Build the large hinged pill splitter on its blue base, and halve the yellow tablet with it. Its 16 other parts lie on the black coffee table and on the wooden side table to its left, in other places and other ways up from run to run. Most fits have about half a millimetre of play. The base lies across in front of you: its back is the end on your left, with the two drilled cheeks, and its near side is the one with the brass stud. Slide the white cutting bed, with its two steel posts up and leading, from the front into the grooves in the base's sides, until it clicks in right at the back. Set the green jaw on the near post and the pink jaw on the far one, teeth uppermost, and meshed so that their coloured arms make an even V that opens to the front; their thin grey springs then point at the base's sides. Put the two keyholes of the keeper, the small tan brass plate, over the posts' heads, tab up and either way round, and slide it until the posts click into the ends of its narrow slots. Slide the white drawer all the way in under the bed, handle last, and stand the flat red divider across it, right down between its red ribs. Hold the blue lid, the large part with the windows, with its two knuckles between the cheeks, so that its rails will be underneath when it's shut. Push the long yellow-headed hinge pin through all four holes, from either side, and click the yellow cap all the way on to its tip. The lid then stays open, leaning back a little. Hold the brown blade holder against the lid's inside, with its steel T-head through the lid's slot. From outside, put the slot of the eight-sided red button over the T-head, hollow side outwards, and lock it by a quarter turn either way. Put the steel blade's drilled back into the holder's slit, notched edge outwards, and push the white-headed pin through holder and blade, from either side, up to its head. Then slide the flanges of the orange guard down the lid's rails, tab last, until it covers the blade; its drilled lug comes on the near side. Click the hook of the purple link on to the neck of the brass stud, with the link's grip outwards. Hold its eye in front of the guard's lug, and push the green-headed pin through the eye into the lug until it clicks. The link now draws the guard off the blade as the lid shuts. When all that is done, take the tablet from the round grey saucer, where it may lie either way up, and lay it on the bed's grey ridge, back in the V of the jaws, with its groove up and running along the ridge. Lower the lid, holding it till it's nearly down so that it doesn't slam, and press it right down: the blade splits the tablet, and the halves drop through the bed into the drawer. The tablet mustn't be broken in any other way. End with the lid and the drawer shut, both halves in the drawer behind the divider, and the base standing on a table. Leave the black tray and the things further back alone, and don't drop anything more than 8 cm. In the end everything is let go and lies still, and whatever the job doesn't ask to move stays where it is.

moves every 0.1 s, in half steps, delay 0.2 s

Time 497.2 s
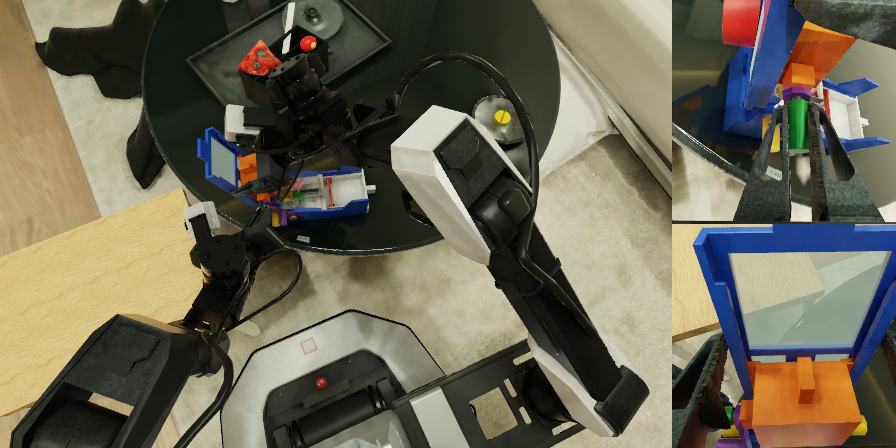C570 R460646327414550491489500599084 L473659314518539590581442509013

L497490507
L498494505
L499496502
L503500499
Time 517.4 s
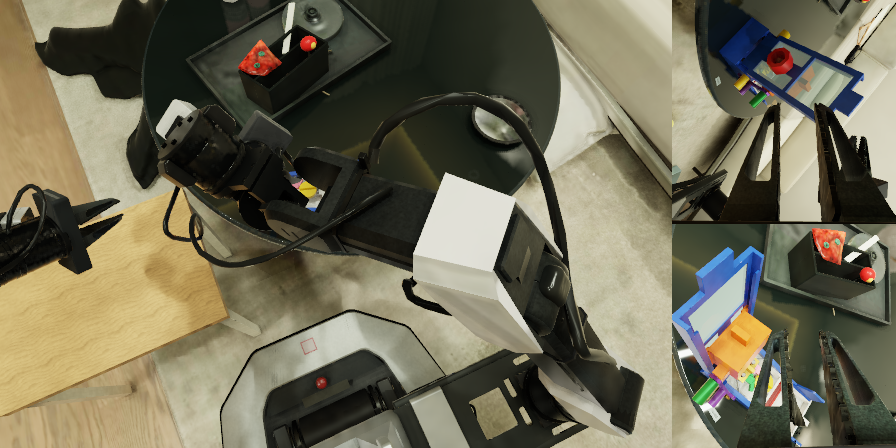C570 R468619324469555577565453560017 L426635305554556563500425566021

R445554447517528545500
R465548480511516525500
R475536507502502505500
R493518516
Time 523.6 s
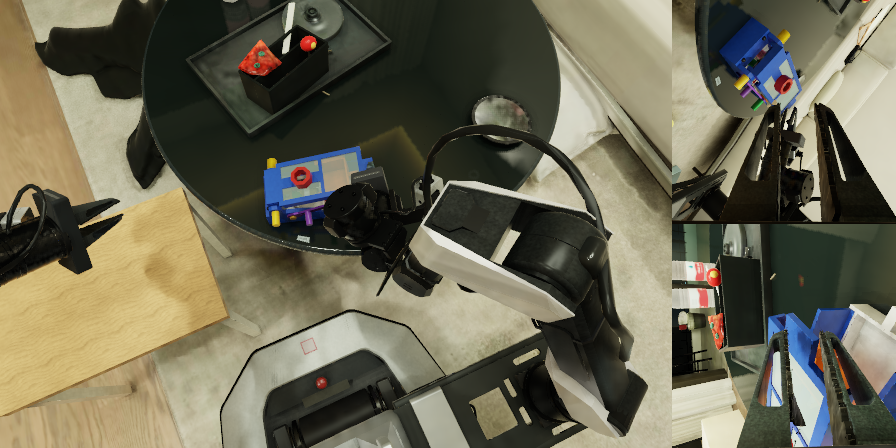C570 R517656332499543590527587459017 L426635305554556563500425566021

R511524500494500513500
R511526500496500509500
R512530499495500507500
R511534496494500508500
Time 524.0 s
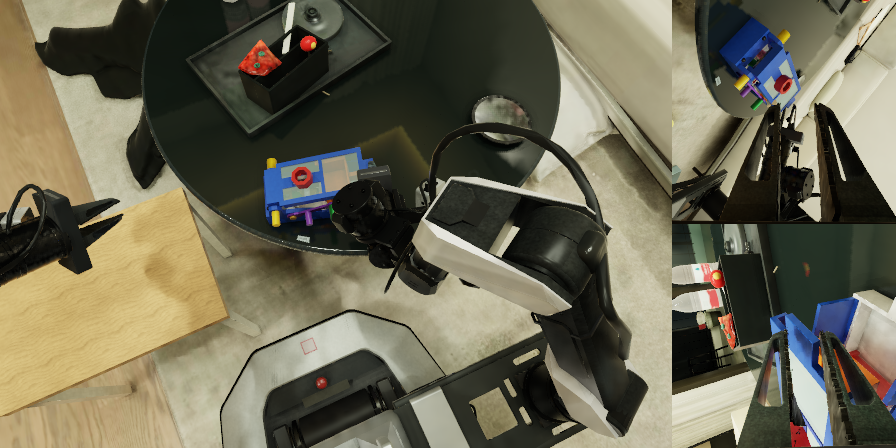C570 R517658333493545589513589457017 L426635305554556563500425566021

R511534494494500508500
R510532493495500502500
R510536491494500499500
R510540491493498501500
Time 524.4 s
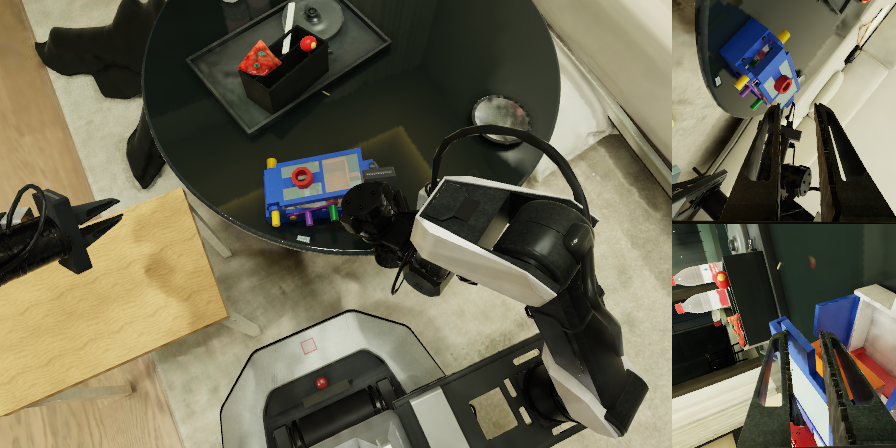C570 R517660334490543590505590457017 L426635305554556563500425566021

R509530495495498502500
R508522497496500505500
R505520498497500507500
R506520496498500505500
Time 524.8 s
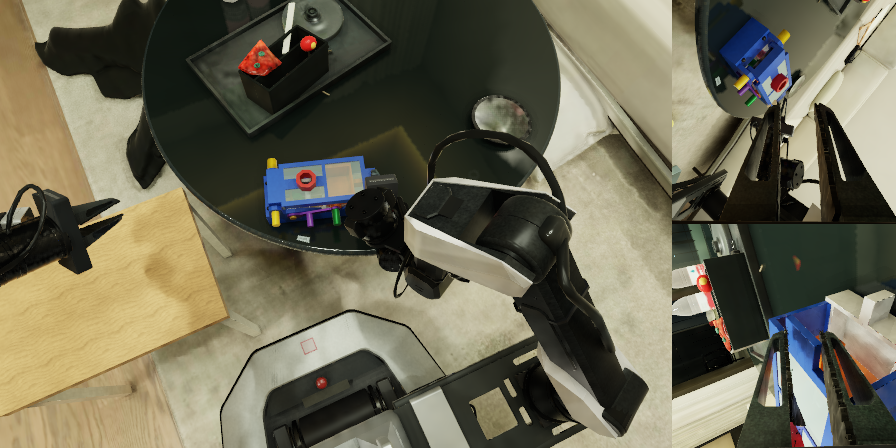C570 R518666333488546588503589454017 L426635305554556563500425566021

R504518495
R505514493
R505510493
R505510493
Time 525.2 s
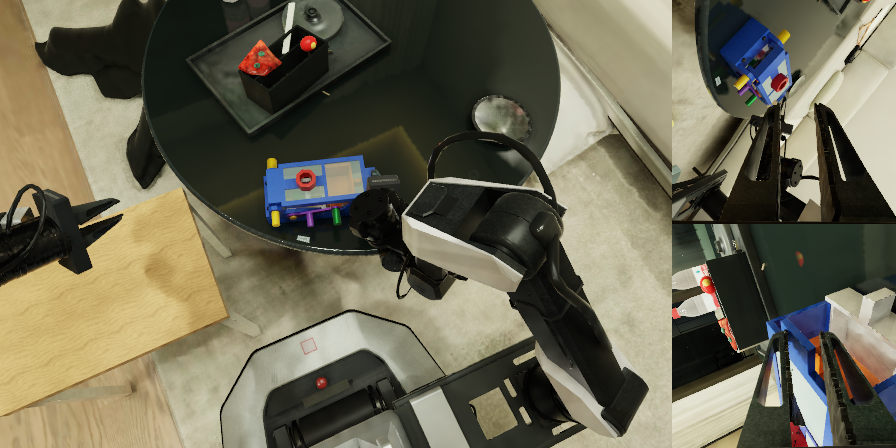C570 R518666334486544588498589455017 L426635305554556563500425566021

R505510493
R505510493
R504510495
R503508497
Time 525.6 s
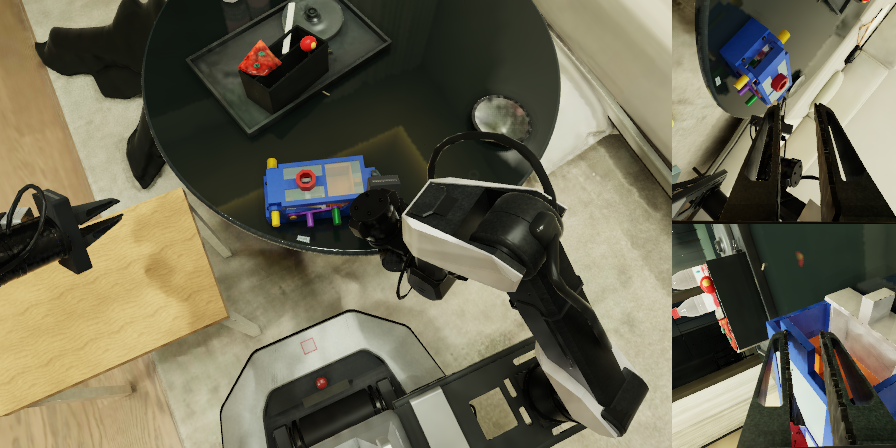C570 R518666333486544588498589455017 L426635305554556563500425566021

R503508497
R503508497
R503508497
R502506496
R503506497
R503506497
R503506499
R501492492498498490500
R502478486498498484500
R505466469499498487500
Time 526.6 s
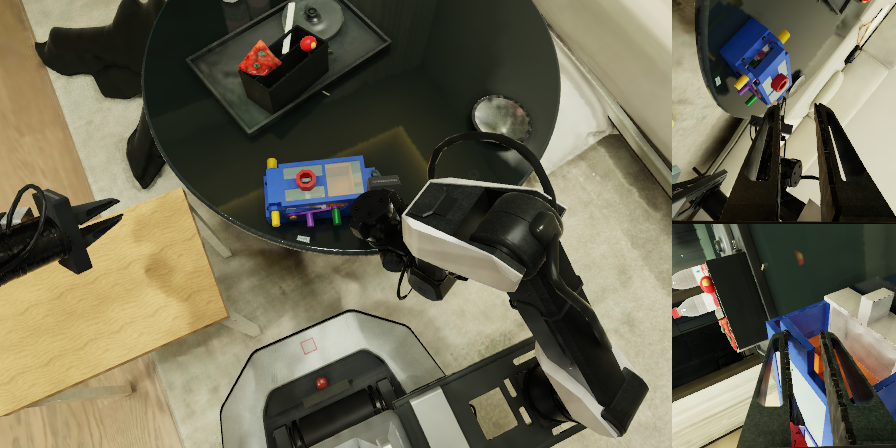C570 R518667333486545588499589454017 L426635305554556563500425566021

R502458457502496495500
R489444460502484486500
R479432469501474474500
R470422480499464467500
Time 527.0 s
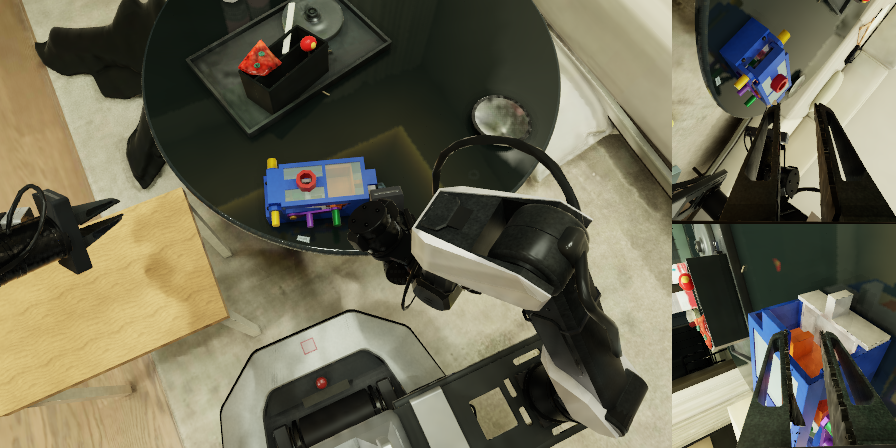C570 R521666325490552585515585449017 L426635305554556563500425566021

R462420487497454462500
R459424495496452461500
R457426498497452462500
R453430503498450464500
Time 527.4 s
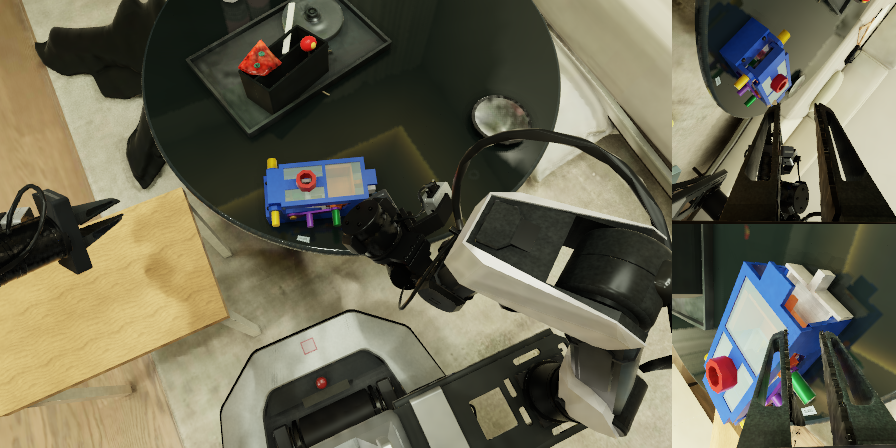C570 R519660319486564576557568453017 L426635305554556563500425566021

R451436507496448465500
R444446512495446467500
R439454519495444467500
R436462526494444469500
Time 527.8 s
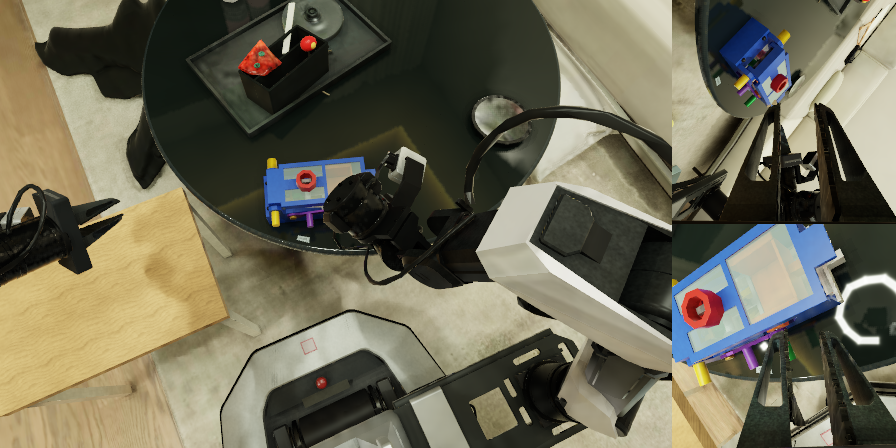C570 R512653316483576562590538479017 L426635305554556563500425566021

R432470529493442471500
R438478532496454481500
R443484534500466489500
R464486528503484497500
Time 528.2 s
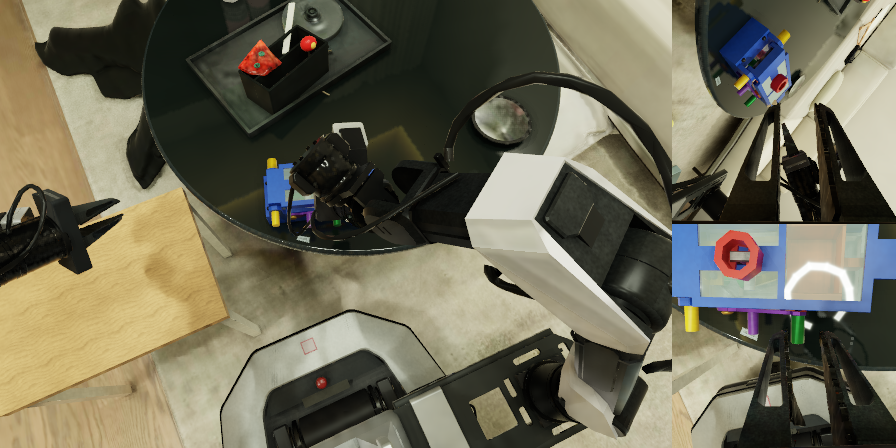C570 R502650317481587546598511518017 L426635305554556563500425566021

R478482521507498505500
R487478514506500507500
R487474514507500510500
R485474515507502510500
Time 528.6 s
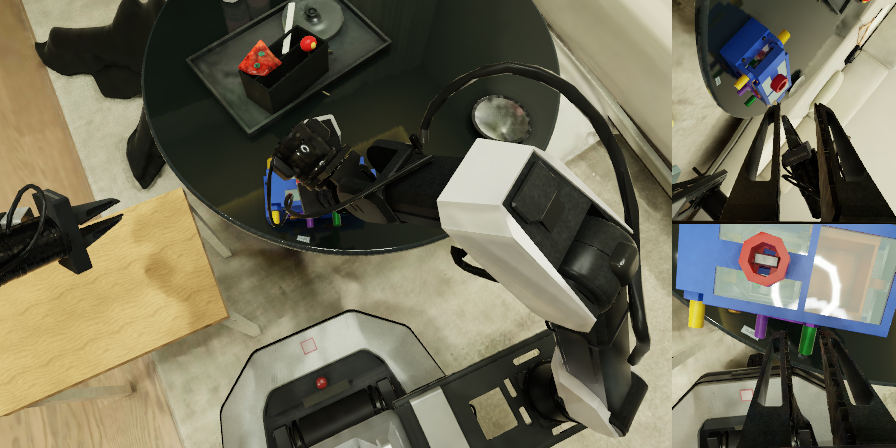C570 R498652319482589542596505529017 L426635305554556563500425566021

R487474514508502508500
R489482510506500507500
R493488506505500504500
R497492503
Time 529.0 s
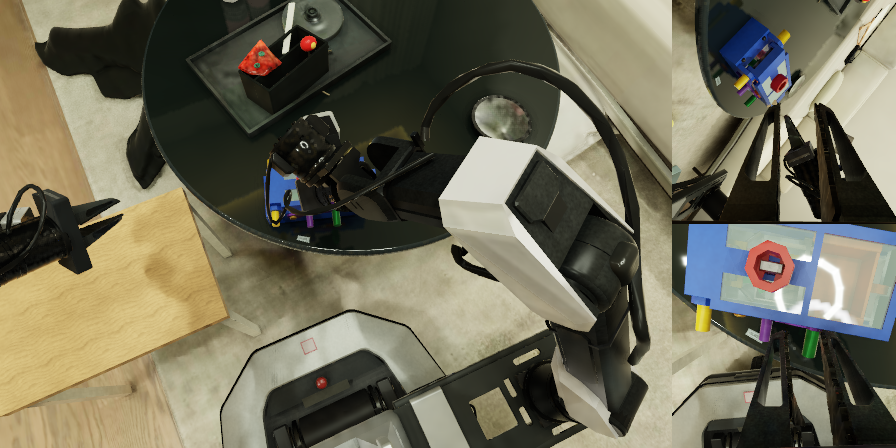C570 R497650320481588542595507529017 L426635305554556563500425566021

hold
hold
hold
R506496481
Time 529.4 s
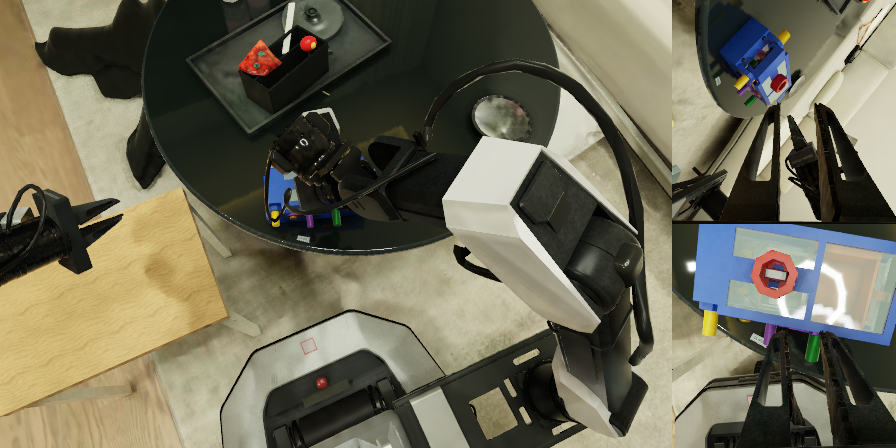C570 R497649321479588544595508529017 L426635305554556563500425566021

R512492464
R512490457
R506490472
R507496479
R507498479
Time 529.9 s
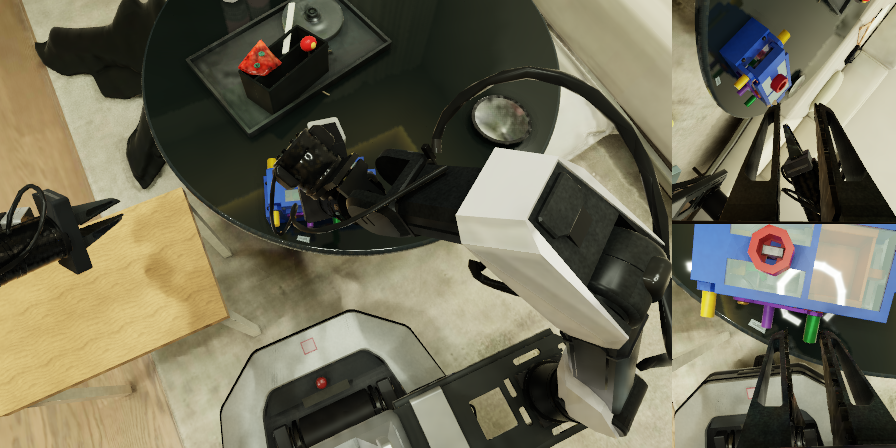C570 R499648316480587544596508528017 L426635305554556563500425566021

R508500477
R505498483
R505498483
R505500483
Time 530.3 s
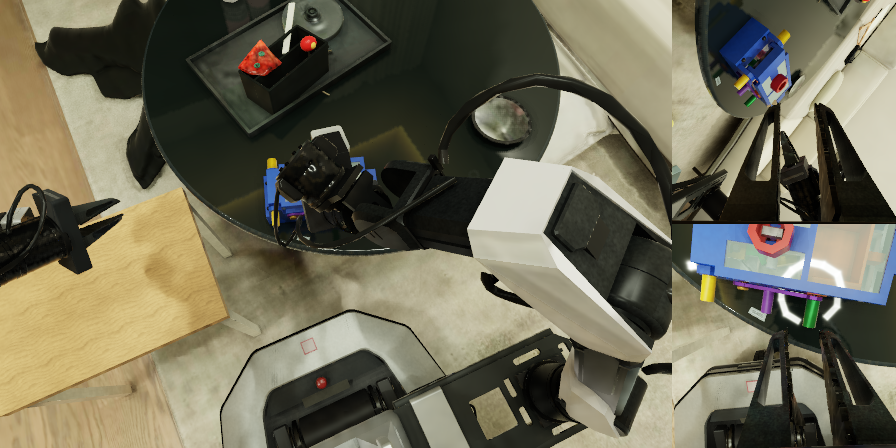C570 R500647312480587544596508529017 L426635305554556563500425566021

R505500483
R504500486
R501500492
hold
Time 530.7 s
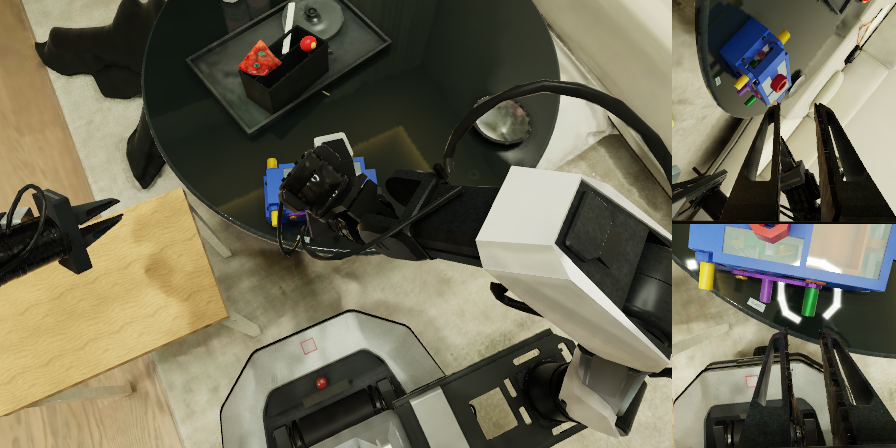C570 R501647309480587544596508528017 L426635305554556563500425566021

hold
hold
hold
hold
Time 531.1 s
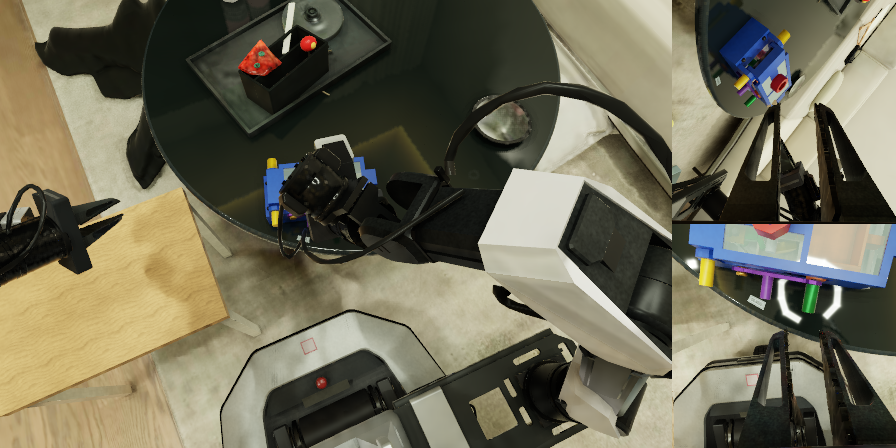C570 R501647309480587544595508529017 L426635305554556563500425566021

hold
hold
hold
hold
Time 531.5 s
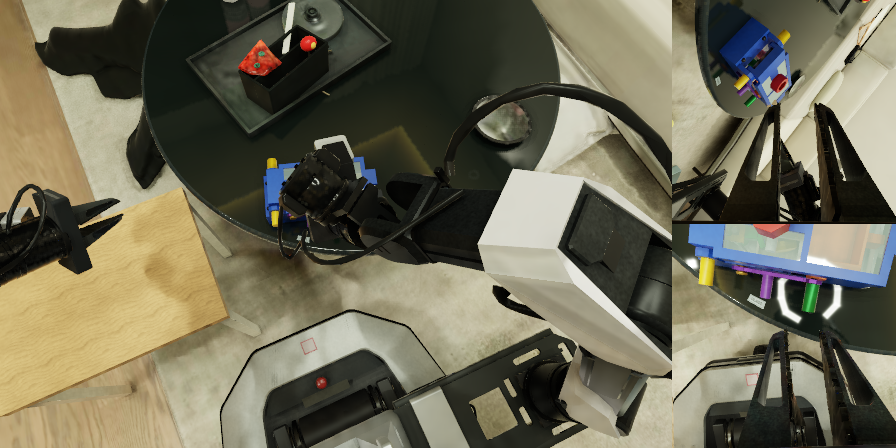C570 R501647309480587544595508529017 L426635305554556563500425566021

hold
hold
hold
hold
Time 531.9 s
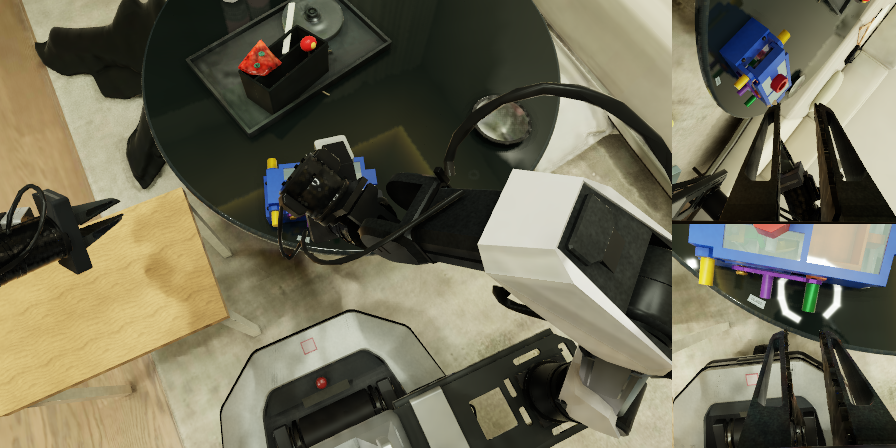C570 R501647309480587544595508529017 L426635305554556563500425566021

done
